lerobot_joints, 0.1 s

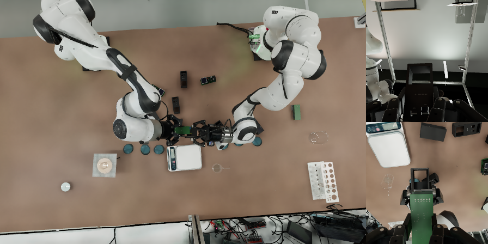R joints 67 10 -35 -105 47 127 106, 496 -36 368, -1 61 -79, -100 6 6, 35. L joints -14 42 -15 -107 -108 94 -28, 502 -6 267, -9 -95 29, 100 -9 1, 41. Camera 584 -39 1525, -11 1 -99, 7 100 0
{"right_j1.pos": 67.4, "right_j2.pos": 10.3, "right_j3.pos": -34.7, "right_j4.pos": -104.7, "right_j5.pos": 46.6, "right_j6.pos": 127.1, "right_j7.pos": 105.9, "right_grip.pos": 40, "left_j1.pos": -13.8, "left_j2.pos": 42.5, "left_j3.pos": -15.4, "left_j4.pos": -106.8, "left_j5.pos": -108.2, "left_j6.pos": 94.3, "left_j7.pos": -27.8, "left_grip.pos": 47}

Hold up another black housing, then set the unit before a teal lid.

{"right_j1.pos": 64.2, "right_j2.pos": 12.2, "right_j3.pos": -34.6, "right_j4.pos": -105.0, "right_j5.pos": 51.6, "right_j6.pos": 122.6, "right_j7.pos": 98.9, "right_grip.pos": 0, "left_j1.pos": -13.8, "left_j2.pos": 42.5, "left_j3.pos": -15.4, "left_j4.pos": -106.8, "left_j5.pos": -108.2, "left_j6.pos": 94.3, "left_j7.pos": -27.8, "left_grip.pos": 1}
